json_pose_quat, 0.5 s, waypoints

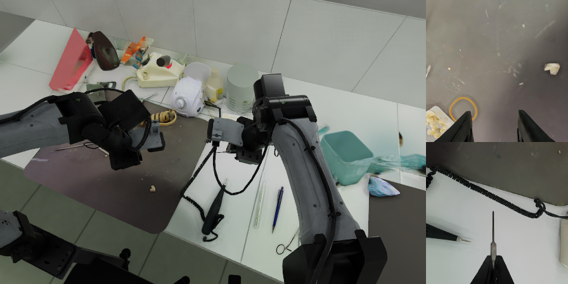R 387 -51 148, -3 48 -88, 95 29 12, 4. L 294 186 108, 18 -2 -98, -76 -64 -13, 36. Camera 101 -119 720, 45 18 -88, 38 -93 0
{"right": {"position": [0.387, -0.051, 0.148], "rotation": [0.159, -0.565, -0.787, -0.192], "gripper": 0.004}, "left": {"position": [0.294, 0.186, 0.108], "rotation": [0.030, -0.901, 0.424, -0.087], "gripper": 0.036}}

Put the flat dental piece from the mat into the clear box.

{"right": {"position": [0.420, -0.129, 0.158], "rotation": [0.070, -0.621, -0.761, -0.174], "gripper": 0.000}, "left": {"position": [0.267, 0.133, 0.070], "rotation": [-0.008, -0.860, 0.505, -0.076], "gripper": 0.037}}
